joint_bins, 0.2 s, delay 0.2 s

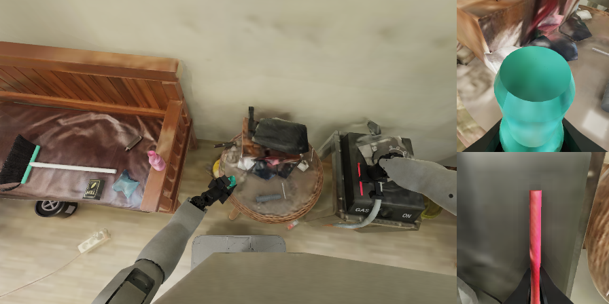R joints -32 -53 84 53 86 36 5, 413 -532 145, 0 -1 -100, 12 99 -1, 8. L joints -4 14 -32 -54 1 -19 20, 402 43 116, 57 -67 -48, -76 -64 0, 43. Torso joints -217. Base. Head 0 68. Camera 159 60 1115, 37 0 -93, 0 -100 0

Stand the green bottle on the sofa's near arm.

128 128 130 128 128 128 128 0 120 135 131 109 131 139 129 84 128 128 128 128 128 128
